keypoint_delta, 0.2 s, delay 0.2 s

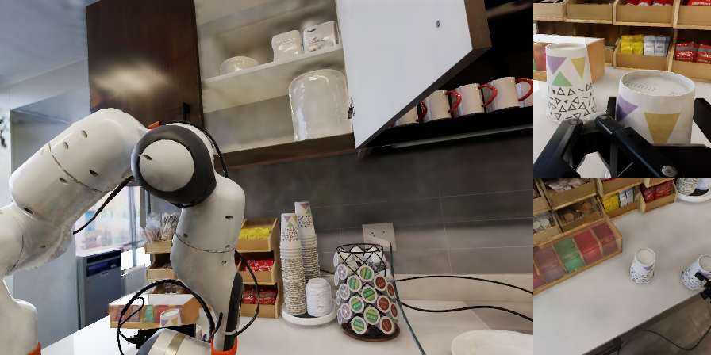R -254 382 792, -1 5 100, 100 0 1, 72. Camera 469, 1 -8 100, 100 10 0

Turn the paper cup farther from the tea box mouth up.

R498525508502496499493497501
